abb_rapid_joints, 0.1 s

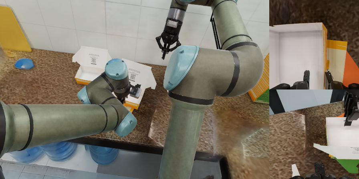R joints 80 -53 44 -54 -84 14, 630 -249 279, -43 19 -88, 41 91 0, 0. L joints 37 -75 114 -148 -81 -117, 497 -56 104, 31 -14 -94, -86 38 -34, 24. Camera -25 -14 772, 66 -11 -75, -7 -99 9
T_ROB_R: MoveAbsJ [80.4,-52.7,44.2,-54.5,-83.9,13.7], vmax, fine, tool0;
T_ROB_R: g_MoveTo 0.0;
T_ROB_L: MoveAbsJ [37.1,-74.7,114.3,-147.8,-80.5,-116.7], vmax, fine, tool0;
T_ROB_L: g_MoveTo 24.2;

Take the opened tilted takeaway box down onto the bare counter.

T_ROB_L: MoveAbsJ [37.3,-73.5,114.5,-149.2,-80.7,-116.5], vmax, fine, tool0;
T_ROB_L: g_MoveTo 23.3;
